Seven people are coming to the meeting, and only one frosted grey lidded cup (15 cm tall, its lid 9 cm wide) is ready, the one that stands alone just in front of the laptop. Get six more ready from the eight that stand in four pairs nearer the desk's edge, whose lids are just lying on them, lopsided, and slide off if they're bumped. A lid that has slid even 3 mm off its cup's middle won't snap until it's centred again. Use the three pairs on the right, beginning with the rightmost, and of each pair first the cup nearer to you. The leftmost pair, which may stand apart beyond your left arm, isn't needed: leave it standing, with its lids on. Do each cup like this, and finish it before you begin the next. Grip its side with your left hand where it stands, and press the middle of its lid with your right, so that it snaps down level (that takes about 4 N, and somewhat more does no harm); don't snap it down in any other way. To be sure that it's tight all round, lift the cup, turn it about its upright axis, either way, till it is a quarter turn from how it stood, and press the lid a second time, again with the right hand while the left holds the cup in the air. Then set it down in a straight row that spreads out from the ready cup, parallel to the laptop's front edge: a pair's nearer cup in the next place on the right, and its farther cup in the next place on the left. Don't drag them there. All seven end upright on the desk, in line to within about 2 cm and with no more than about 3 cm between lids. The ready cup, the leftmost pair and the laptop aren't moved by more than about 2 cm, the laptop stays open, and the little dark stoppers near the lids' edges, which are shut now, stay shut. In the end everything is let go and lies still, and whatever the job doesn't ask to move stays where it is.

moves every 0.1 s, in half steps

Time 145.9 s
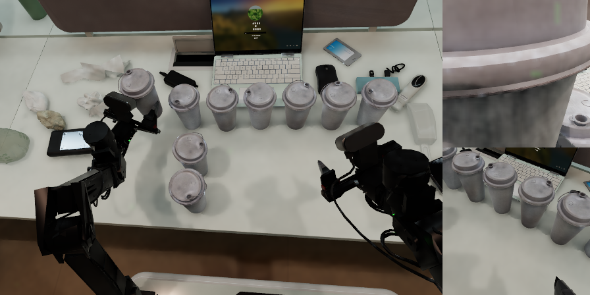C562 R543665329463551578591501543087 L427689389541505591591501459069

R524504491510502503500 L477570527490482499490
R527508487510504503500 L480574533492480498490
R531514484510504501500 L480590535488478497490
R527510487510504501500 L482588531488480497490
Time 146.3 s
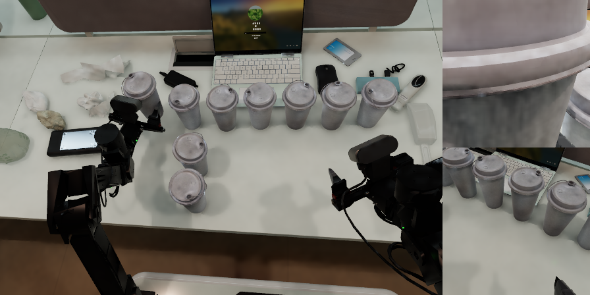C562 R549670325465548580592502539087 L425699395533505594594501467069

R516500493508500502500 L485560519490486499490
R512498495508500502500 L487558513490488499490
R514500493508500502500 L489558513492488498490
R512500495508500502500 L490560509490490497490
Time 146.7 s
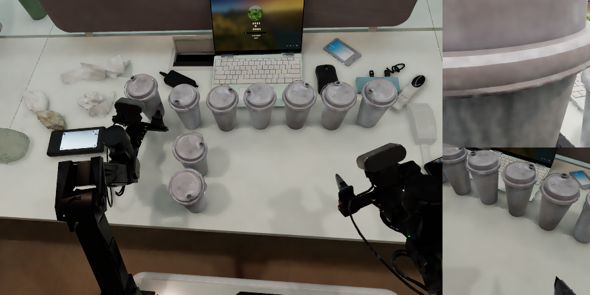C562 R552673323467547582593502537087 L424706399528505596596501472069

R508496498508500502500 L490556503488492497490
R506494498508500502500 L490548499490494499490
R504492500508500500500 L490548499490494499490
R500488502506498500500 L492548496488494499490
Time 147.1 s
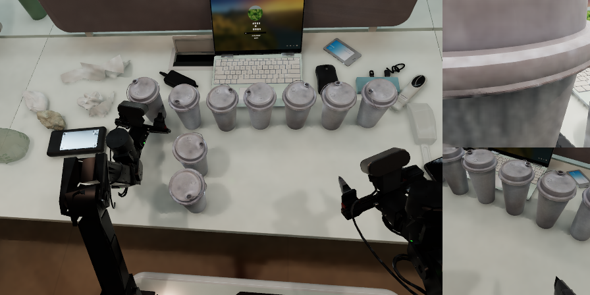C562 R553674323467546583593502536087 L424709399527504596596501473069

R498488502506498500500 L494546496488496499490
R498488502 L496544496488496499490
R498488502 L498546494488498499490
R498486504 L500544494490500499490
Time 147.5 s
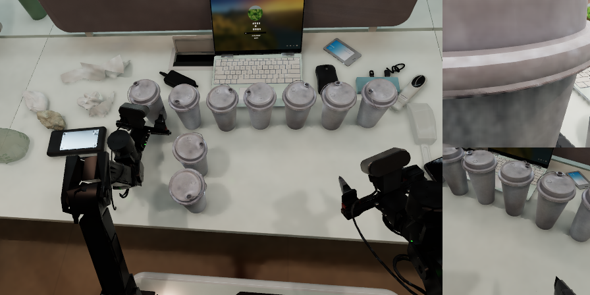C562 R553674323467545583593501536087 L424712399527504596596501473069

R498490502 L500542494490500499490
R500492502 L500538494488500499490
R500494502 L498532496488498499490
R500496500 L496532496488498499490
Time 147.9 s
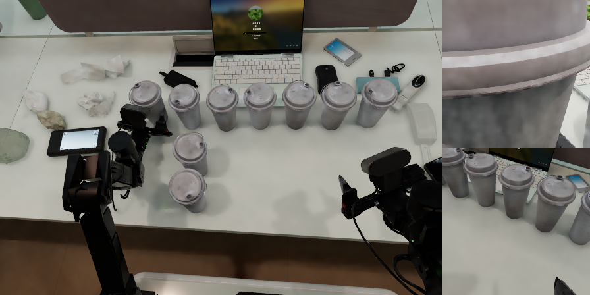C562 R553673323467544583593501537087 L424713399528504596596501472069

L494532496488498499490
L496534494488498499490
L496534494488498499490
L496530494490498499490
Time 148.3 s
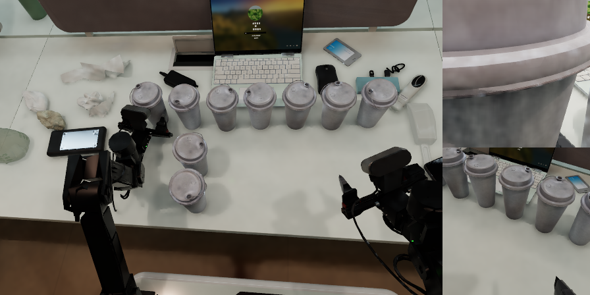C562 R553672323467544584593501537087 L424715399528506596596500472069

L498520496492498498490
L496510498
L496510498
L498508498
L496508500
L496508500
L498508500
L498508500
L498508500
